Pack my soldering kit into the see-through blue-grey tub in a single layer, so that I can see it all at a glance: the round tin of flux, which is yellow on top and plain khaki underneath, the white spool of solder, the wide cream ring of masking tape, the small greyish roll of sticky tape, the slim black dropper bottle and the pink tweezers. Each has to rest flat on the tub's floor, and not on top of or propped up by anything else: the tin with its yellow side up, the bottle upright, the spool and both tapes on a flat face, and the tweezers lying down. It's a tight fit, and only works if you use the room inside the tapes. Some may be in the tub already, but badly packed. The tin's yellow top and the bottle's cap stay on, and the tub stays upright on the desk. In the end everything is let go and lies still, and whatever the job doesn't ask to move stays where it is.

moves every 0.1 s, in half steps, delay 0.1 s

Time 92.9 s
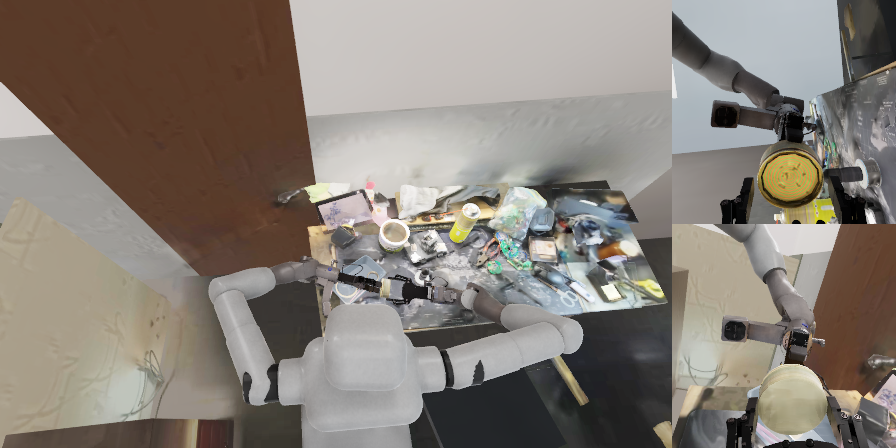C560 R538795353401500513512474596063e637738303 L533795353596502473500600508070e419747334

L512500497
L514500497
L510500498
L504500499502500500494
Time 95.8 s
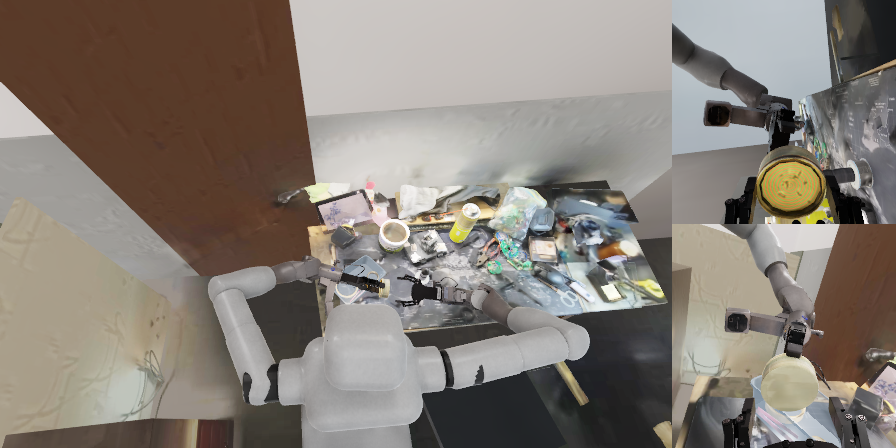C560 R547796353401503513511475596070e639735298 L534796354596512475490599508064e418744334

R521502511497502486500 L485504506502498516500
R524504513494504477500 L483510506500496525500
R525494519497504478500 L482504509502496524500
R523496517495504479495 L482504509501498522500
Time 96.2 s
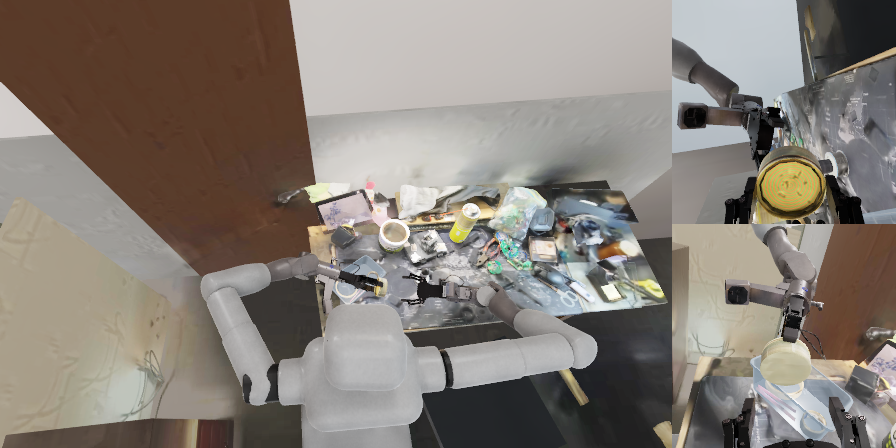C560 R551798354402515514510478597070e640733294 L532798355594524477478597508064e415738334

R524496521495504479495 L482506509499498523500
R521496519495504479500 L482508509502498524500
R522498521496504476500 L482508509502498524500
R521496519496502476500 L482506509502498524500
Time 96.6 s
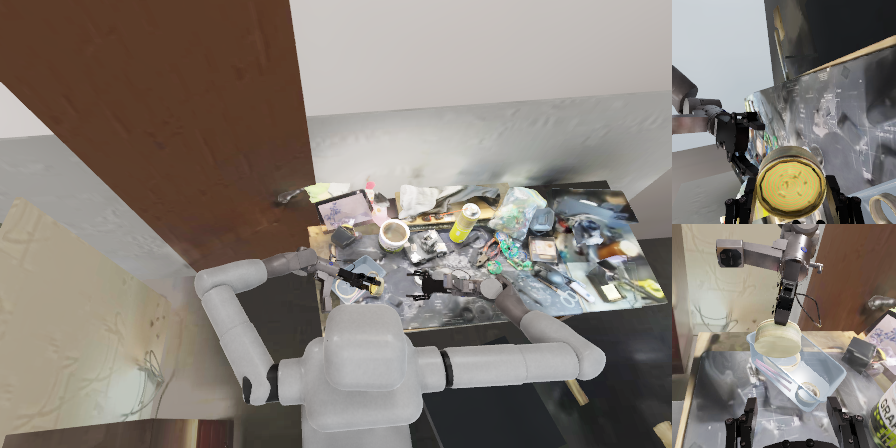C560 R556799358407532515509482598066e641731288 L528800356589539478461592507064e414731334

R521494519495502479500 L482506509502498524500
R521496519495502479495 L482506509502496524500e497470497
R523498519496504476495 L482506509500498525500e500472498
R521498519496504476500 L483504508502498524500
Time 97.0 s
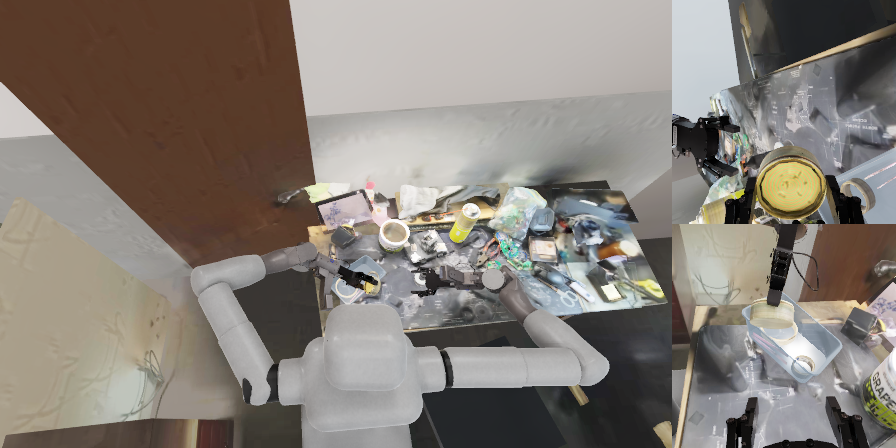C560 R561800361414549514508486599063e641730285 L525802358581555480445583506064e414724334

R521498519494502477500 L484504510502498524500
R521498519494502477500 L483506508502498524500
R517496520495502479500 L482508509502498524500
R517498518495502479495 L484506510502498524500
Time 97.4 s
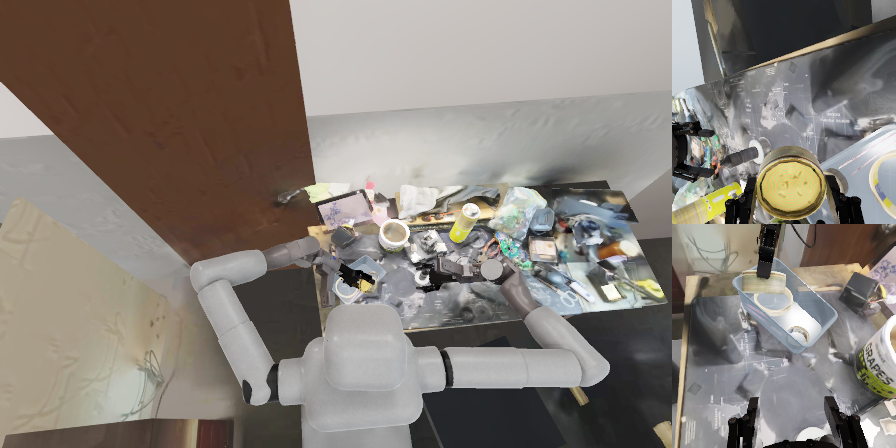C560 R567802365424564513509490599061e641730285 L521803359571568482431573504064e416718334

R519498520494502477495 L482508511502496524500
R519498520494502477500 L482508511502496524500
R517498520496502476493 L482508509502498526500
R517498518494502477494 L482506511502498526500e518486506
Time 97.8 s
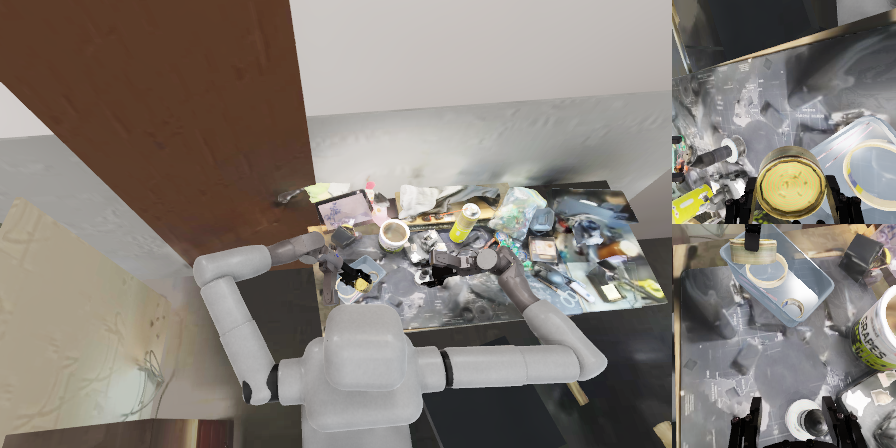C560 R572803368437577511510494599056e641730288 L518805361558580483420559502064e420711335

R517498518495500479500 L482506513502498524500e516492504
R510496514499500488500 L495502512501498512500
R512498514497502488500 L494502510503498512500
R515500513494502485500 L486504512502496516500
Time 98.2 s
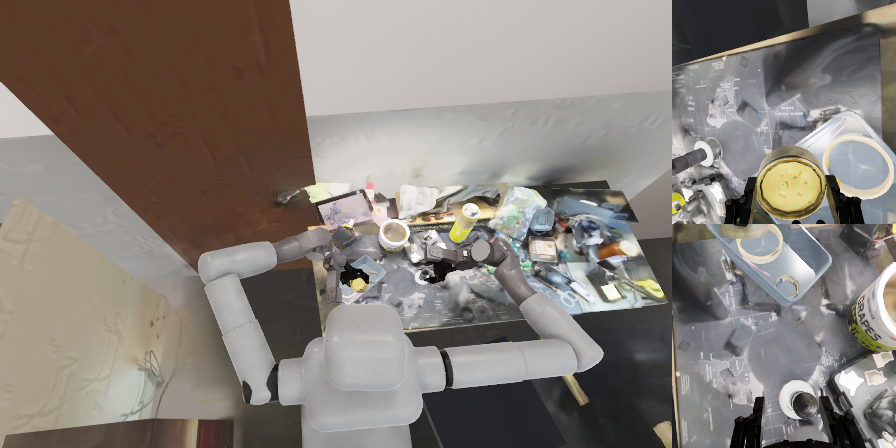C560 R575803371448585508511496599051e640730292 L515807362547587484412547501064e424709336

R514498517496502483500 L486504512500498518500
R514500517496502484500 L486504512502498518500
R507498511500500492500 L492502510502498510500e505502503
R506498509500500492500 L490504509501498512500e505504505
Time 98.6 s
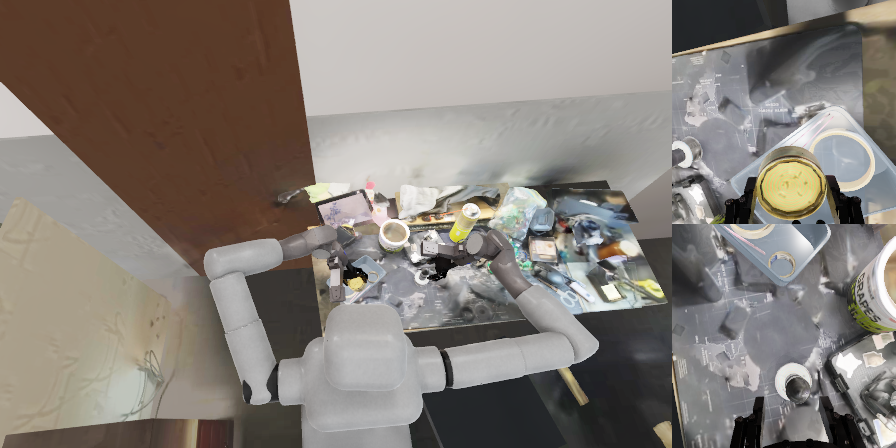C560 R578804373458591506512499599051e640730297 L513807363537592485407537500064e429706337

R510498508498502490500 L488504509500498516500
R507496511498500490500 L490504511502498516500
R509498510498500490500 L491502513504498516500
R504498507 L490502509501498512500
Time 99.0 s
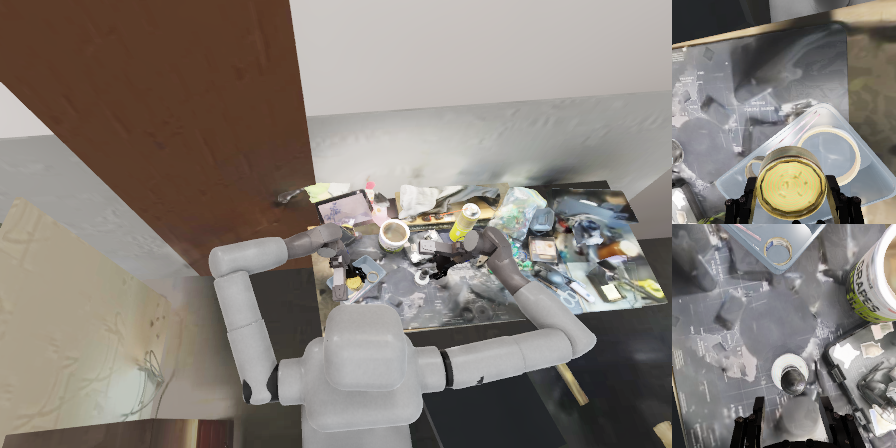C560 R580805374465594504512500599051e639730299 L511809364527595485404527499064e431705338

R501496506 L492502508500498510500
R501496504 L488504511501498512500e507506504
L490504511503498512500e510506506
L496502507500498510500
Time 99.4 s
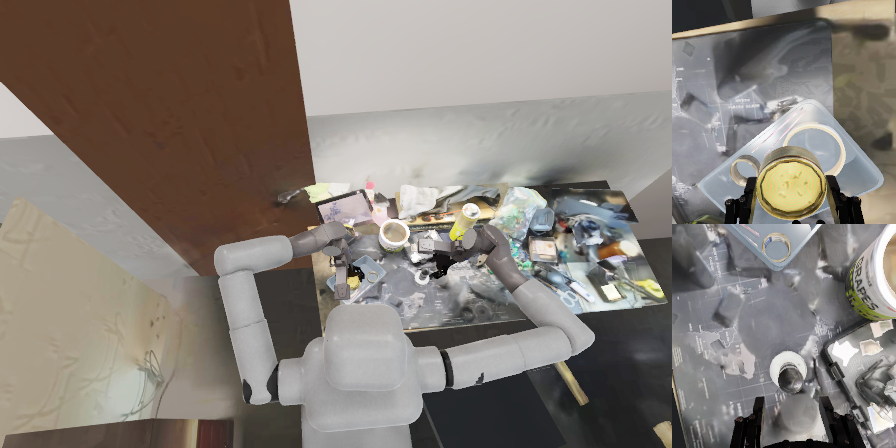C560 R580805375466594504512501599051e639730301 L508809365519597486402519498064e435705339

L493502506501498512500
L492502508501498512500
L494502508502498508500
L492502510502498508500e503510503
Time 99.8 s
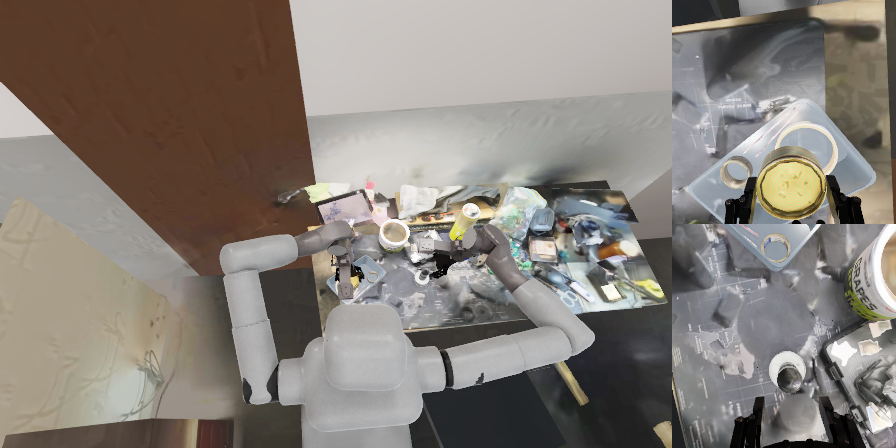C560 R580804375466594504512500599051e639730301 L508810365512598485401511497064e438705339

L488502509501498512500e505512505
L494502508500498510500
L495502505500498510500
L493504506501498512500
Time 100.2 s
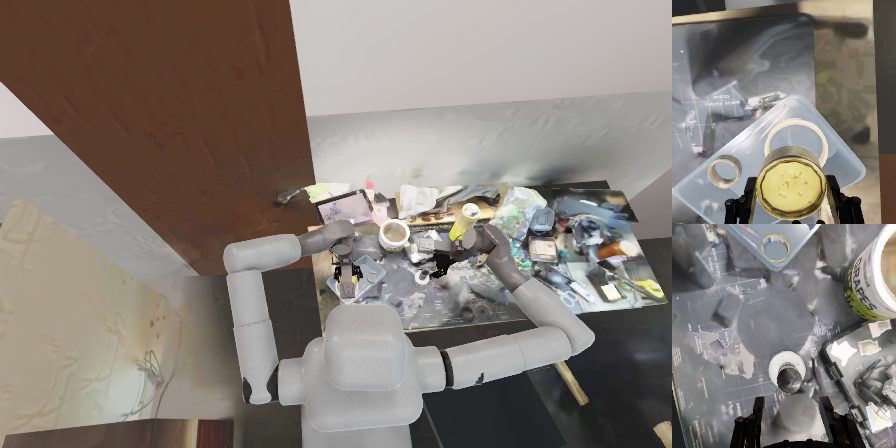C560 R580804375466594504512500599051e639730301 L506810366504599486400504496064e440706340

L495502505502498508500
L498500507
L497500505
L497500505
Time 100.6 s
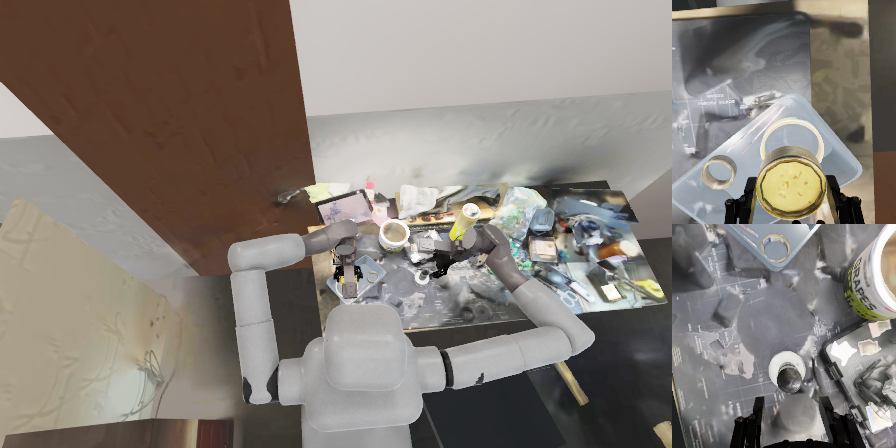C560 R580804375466594504512500599051e639730301 L505811367501599486400500495064e442707341

L497500505
L497500503
hold
hold
L499500504
L499500504
L499500502
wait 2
L496522501
L494546501
L495558497
L498550499e495546512
L498532499e489540507
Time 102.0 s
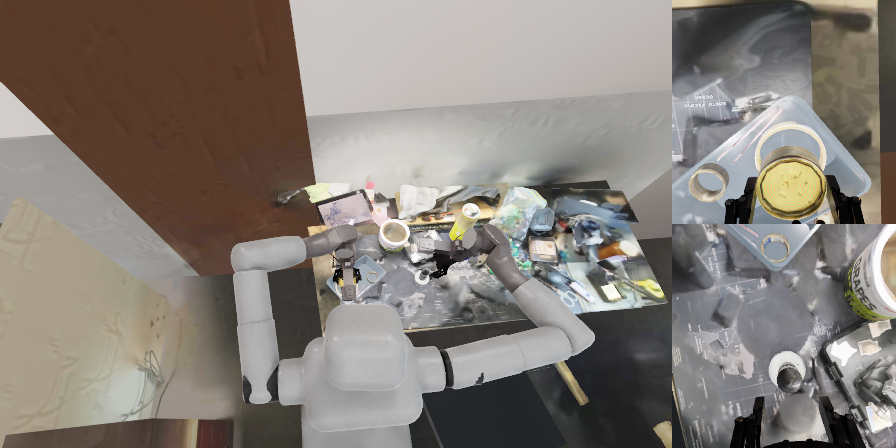C560 R580804375466594504512500599051e639730301 L504819367500599487400499495064e443710342

L501526498
L502522501
L500518502
L500516502
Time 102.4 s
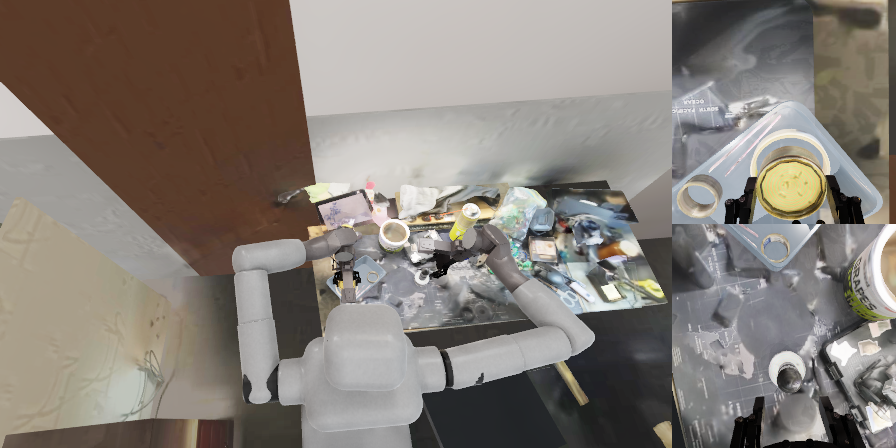C560 R580804375466594504512500599051e639730301 L504824367500599486400500495064e442716343

L500516502
L500516500e492524502
L498514500e490524502
L502512500
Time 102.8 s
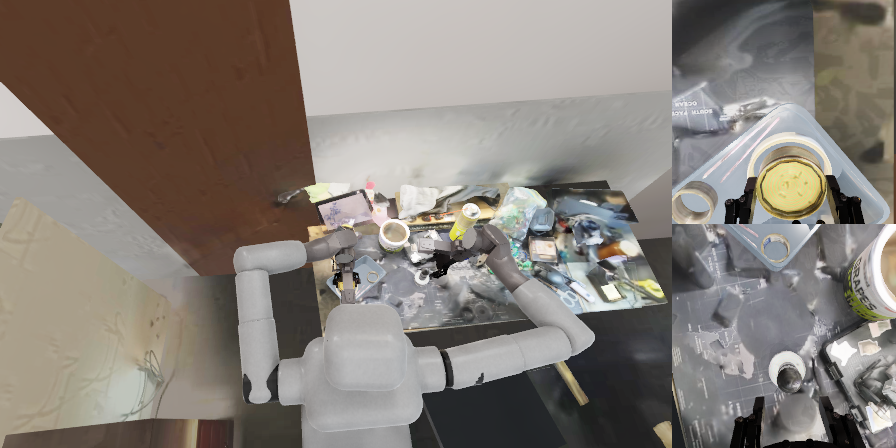C560 R580804375466594504512500599051e639730301 L504827367500599487400499495064e442719344

L500512502
L501508504500500498514
L500504502500500500505
hold
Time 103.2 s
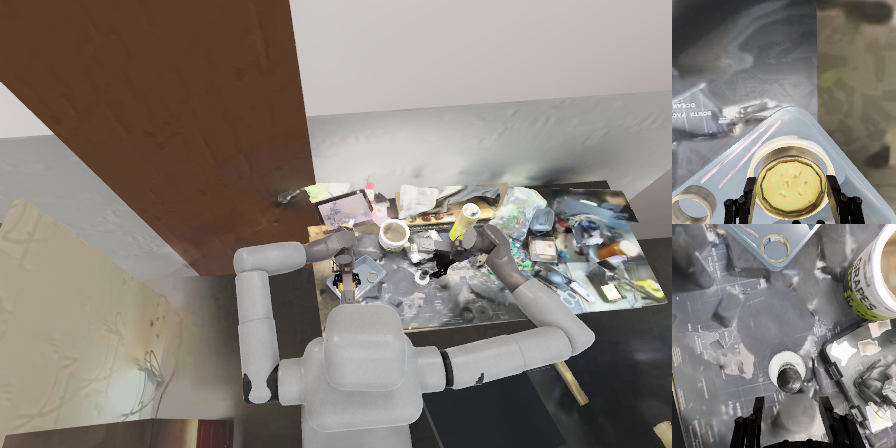C560 R580804375466594504512500599051e639730301 L504829367501599486400500495068e441721344

hold
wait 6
R496510501 L500488500
R494520499 L500476500
R491528496 L502468501
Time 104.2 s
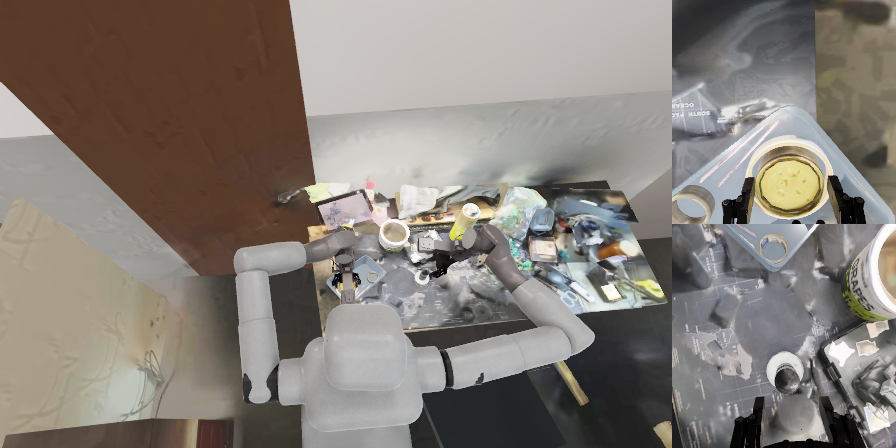C560 R580805376466594505512499599051e638730301 L504827367500599486400499495068e441720344

R491528496 L502466501
R493518496 L502478500
R495514497 L502478500
R495514497 L502472500
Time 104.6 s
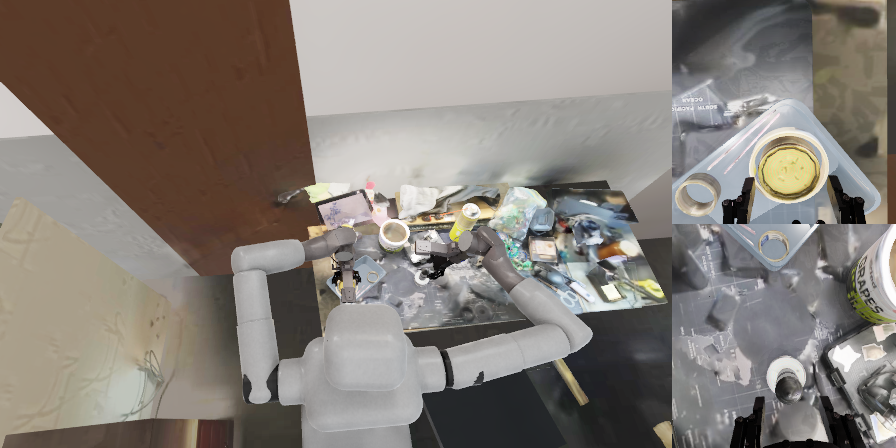C560 R579809376466594505512500599051e638731303 L504823367500599486400499495068e440717343

R493516498 L504466501
R493516498 L502466500
R495518497 L502466500
R495516495 L502470501
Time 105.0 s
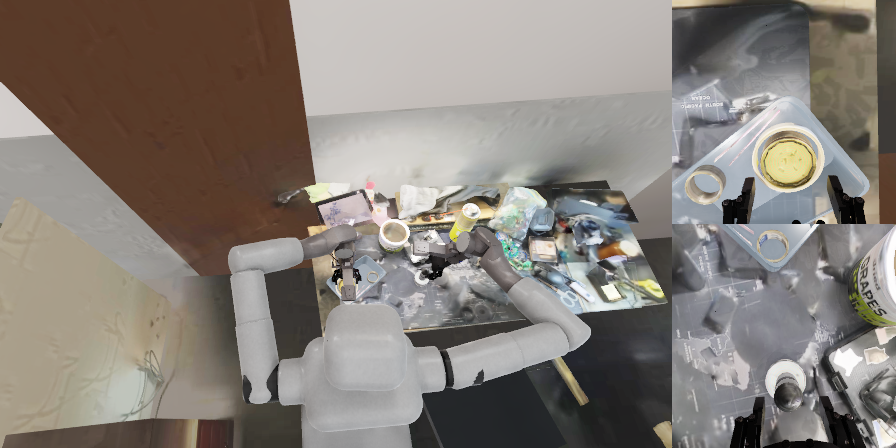C560 R578811376466594505512500599051e638731304 L504818367500599486400499495068e439714342

R495512495 L494474499
R495510497 L485476498
R497512497 L481476498e489466488
R497512497 L483476496e491464488
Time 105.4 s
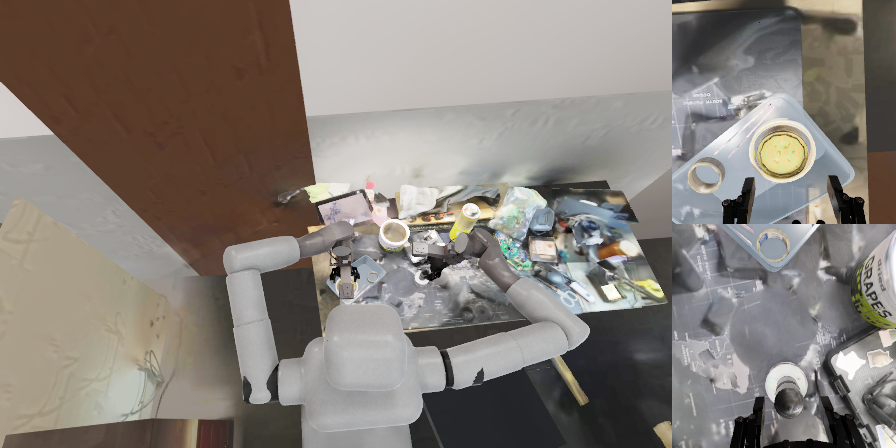C560 R577813376466594505512500599051e638731304 L502813367500599486400500495068e437711341

R497512497 L477476499
R495512497 L479476497
R497510497 L481480498
R497508497 L479488497
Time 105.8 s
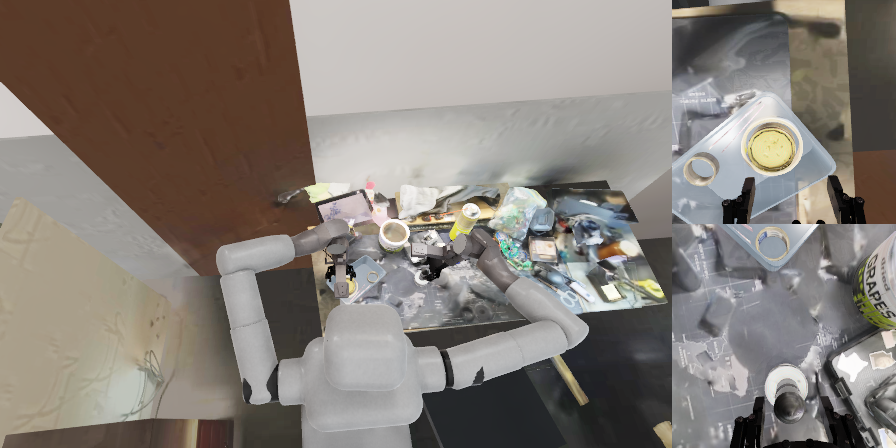C560 R576815376466594504512500599051e637731305 L498808367500599487400500495068e434705339

R497508497 L472494497e487478489
R497508497 L470496495e485478487
R497508497 L468496497
R497508497 L470498497
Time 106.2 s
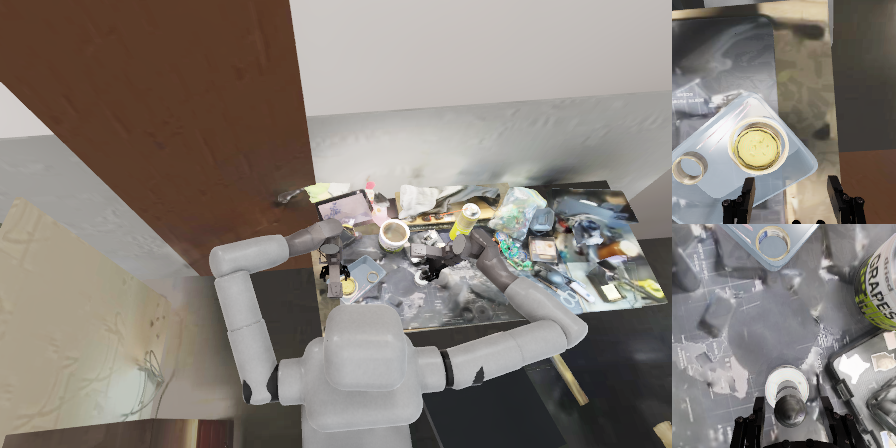C560 R576815376466594504512500599051e637732305 L493808366500599487400499495068e432703337

R497508497 L470498495
R497508497 L470496495
R497508497 L472496495
R499506496 L472498497
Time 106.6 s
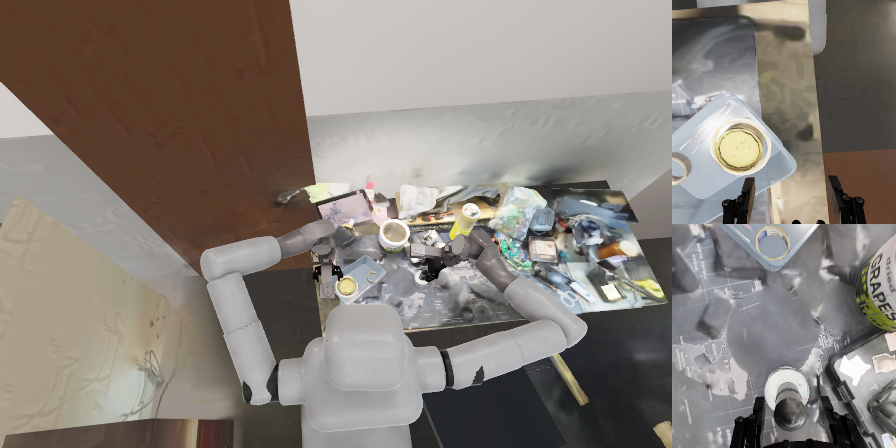C560 R576816376466594504512500599051e637732306 L486808365500599487400499495068e427702335

R499504496 L472498497
R499504496 L470498495
R499504496 L472496495
R499504496 L472496495
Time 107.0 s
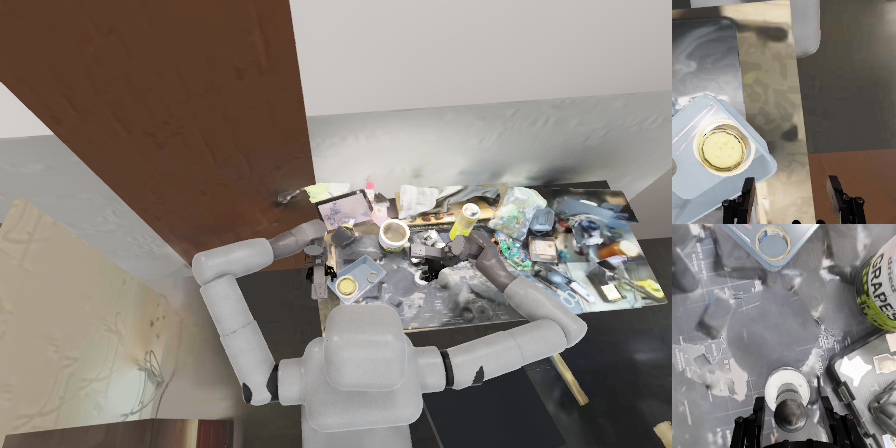C560 R576817376466594504512500599051e637732306 L480808365500599487400499495068e422702332

R499504496 L472496497e468510487
R499504496 L472498497e468512487
L476498494
L476498494
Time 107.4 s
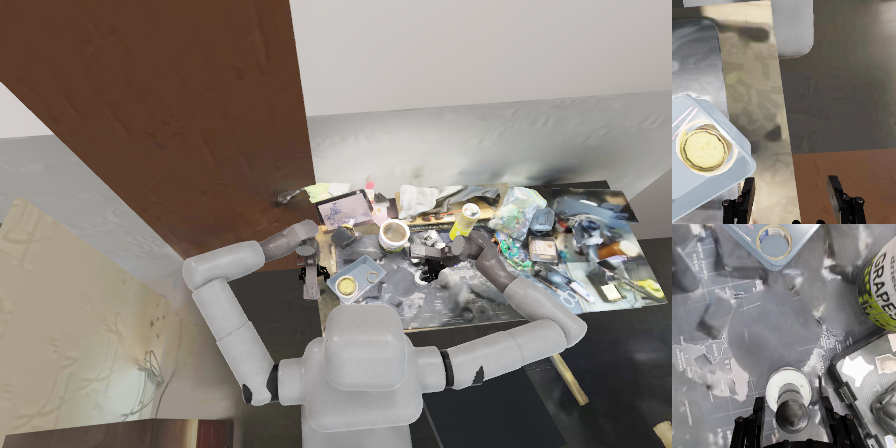C560 R576817376466594504512500599051e637732306 L475807365500599487400499495068e417703330

L472498495
L472498495
L472496497
L472496497
